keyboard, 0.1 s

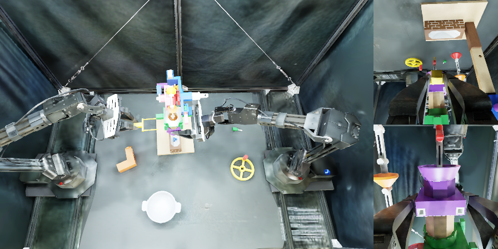R -36 793 373, -96 25 -7, 7 1 -100, 56. L -176 774 362, 53 85 6, -8 -2 100, 15. Camera 1043, 1 90 43, 100 -2 0

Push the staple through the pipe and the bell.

R> x12 L> d3 x15
